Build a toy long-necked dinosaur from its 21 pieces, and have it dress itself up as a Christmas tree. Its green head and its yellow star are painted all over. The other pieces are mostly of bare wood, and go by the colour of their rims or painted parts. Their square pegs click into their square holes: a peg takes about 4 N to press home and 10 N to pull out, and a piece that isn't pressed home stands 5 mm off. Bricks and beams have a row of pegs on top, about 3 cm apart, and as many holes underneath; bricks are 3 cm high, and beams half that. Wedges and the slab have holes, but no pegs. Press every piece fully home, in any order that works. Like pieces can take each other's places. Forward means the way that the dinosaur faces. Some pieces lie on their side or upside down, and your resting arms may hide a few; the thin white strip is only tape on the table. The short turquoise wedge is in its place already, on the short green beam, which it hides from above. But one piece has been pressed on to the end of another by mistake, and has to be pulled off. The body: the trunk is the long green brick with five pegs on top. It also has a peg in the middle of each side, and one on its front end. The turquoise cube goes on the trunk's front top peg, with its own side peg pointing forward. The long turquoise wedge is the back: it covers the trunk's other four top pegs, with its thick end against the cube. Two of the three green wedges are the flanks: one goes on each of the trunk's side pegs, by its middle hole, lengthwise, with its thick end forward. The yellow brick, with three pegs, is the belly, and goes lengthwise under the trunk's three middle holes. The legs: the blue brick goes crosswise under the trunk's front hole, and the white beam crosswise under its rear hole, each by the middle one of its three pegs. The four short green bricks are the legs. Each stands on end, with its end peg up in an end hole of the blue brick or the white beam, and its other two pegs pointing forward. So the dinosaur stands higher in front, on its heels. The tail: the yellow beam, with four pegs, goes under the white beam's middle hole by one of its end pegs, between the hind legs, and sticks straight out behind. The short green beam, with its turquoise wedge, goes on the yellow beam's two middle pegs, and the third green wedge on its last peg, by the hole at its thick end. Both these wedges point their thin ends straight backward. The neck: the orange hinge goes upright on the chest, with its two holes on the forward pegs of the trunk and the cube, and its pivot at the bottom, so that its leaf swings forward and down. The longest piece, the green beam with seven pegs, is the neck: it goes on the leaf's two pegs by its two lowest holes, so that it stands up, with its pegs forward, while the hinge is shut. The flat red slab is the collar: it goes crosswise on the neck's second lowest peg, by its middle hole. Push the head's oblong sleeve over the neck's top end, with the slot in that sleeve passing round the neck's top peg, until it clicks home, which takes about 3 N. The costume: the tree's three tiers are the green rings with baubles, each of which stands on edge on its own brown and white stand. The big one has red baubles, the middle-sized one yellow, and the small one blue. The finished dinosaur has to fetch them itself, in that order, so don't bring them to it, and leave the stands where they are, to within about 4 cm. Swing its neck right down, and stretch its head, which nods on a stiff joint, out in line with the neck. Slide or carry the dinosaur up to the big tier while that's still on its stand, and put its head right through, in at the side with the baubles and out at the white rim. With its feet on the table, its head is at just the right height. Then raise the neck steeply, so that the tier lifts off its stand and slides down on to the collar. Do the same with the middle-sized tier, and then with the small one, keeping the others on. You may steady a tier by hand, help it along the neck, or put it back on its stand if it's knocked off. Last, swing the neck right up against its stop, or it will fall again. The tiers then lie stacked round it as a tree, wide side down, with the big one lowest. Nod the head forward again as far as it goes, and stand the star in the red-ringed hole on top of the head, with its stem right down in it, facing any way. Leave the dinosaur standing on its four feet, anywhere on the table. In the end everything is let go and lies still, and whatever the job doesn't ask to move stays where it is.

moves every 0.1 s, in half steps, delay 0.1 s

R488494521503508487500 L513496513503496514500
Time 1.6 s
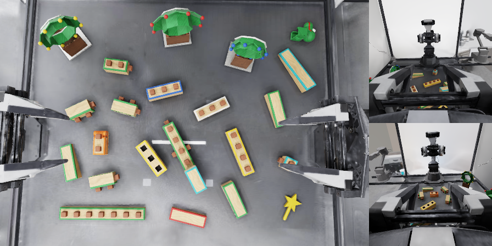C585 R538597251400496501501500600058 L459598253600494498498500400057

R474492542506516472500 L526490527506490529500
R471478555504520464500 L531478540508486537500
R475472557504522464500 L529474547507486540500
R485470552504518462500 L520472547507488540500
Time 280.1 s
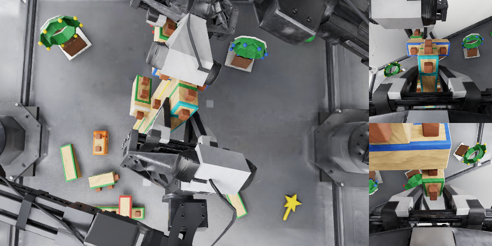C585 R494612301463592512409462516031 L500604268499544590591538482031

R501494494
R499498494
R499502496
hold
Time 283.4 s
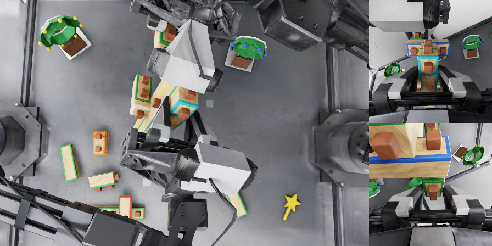C585 R494611298463592511409461516031 L500603268499544590591538482031

hold
hold
hold
hold
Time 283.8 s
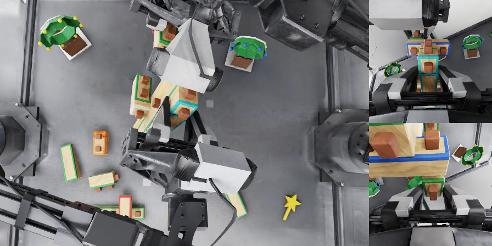C585 R494610298462592512409461516031 L500604268499544590591538482031

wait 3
R500502500 L500500500
R500500500502500500490 L502498502
R500498498 L502498502
R499498496 L503496503502500500490
R499498494 L503494503
R499498494 L502496502
R497496495 L502498502
R494498493500498502490 L502498502
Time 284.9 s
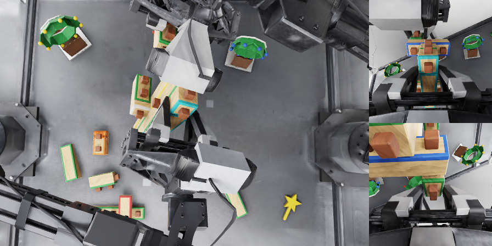C585 R494610299463592513409461516031 L500604268499544590591538483031

R496496493 L502502502498500500490
R497498495 L500504500
R500500492
R502500489500498498490 L497502503500496500490
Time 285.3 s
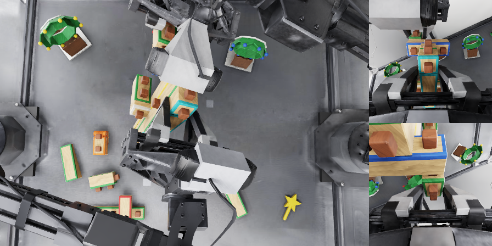C585 R493610299462592513410460516031 L500604268499544590591538482031

R504500489 L499498504
R503502487 L502494508504498499490
R499498488 L502498510
R497498486498496500490 L504498507500500500490
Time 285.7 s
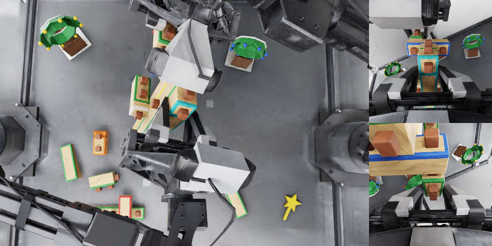C585 R494610299462592513410461516031 L499604268498544590591538483031

R498496480 L504500507
R496492474 L502500510
R496492472 L503500512
R495490466498494502490 L501500514
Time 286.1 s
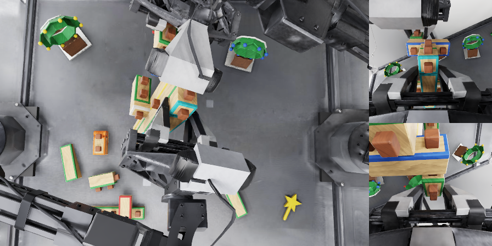C585 R494610298463592512409461517031 L500604268499544590591538483031

R492488463498492502490 L500502516500496502490
R491486457498492502490 L500502518
R489484451499492504490 L500502520
R488482447497490505490 L501502522
R487480441497488505490 L500504527
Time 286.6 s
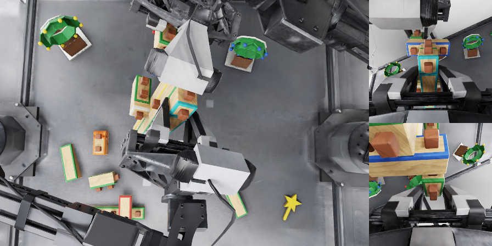C585 R494610298463592513409462518031 L500604268499544590591538483031

R486480437497486505490 L500504529500494502490
R485478432495486505490 L499504533500492502490
R485478430495486505490 L499504533500492502490
R482476428495484507490 L498506537500492502490
R481474422495484507490 L499506541500492502490
R480474416493482508490 L497508544500490502490
R480474416493482508490 L498506546500490502490
R500500500500500500490 L500500500500500500490
R500500500
R496500493 L499500504
R496498493 L499500506
R497500497 L499498504
R498502500 L498500502
L500498502
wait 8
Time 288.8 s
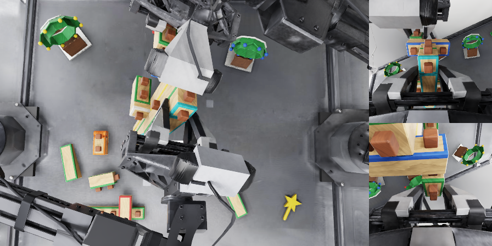C585 R494610298463592512409461517031 L500604268499544590591538483031

hold
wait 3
R500502502 L500500502
R501502506 L501496504502500500490
R501504504 L501496504
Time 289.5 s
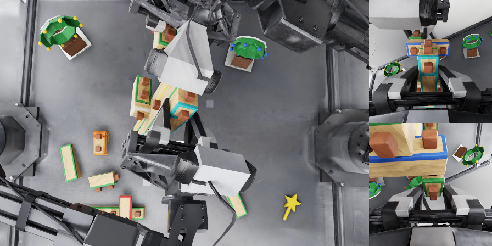C585 R494611298463592512409461517031 L500604268499544590591538483031

R501502504 L501496504
R501502504
R501502504
hold
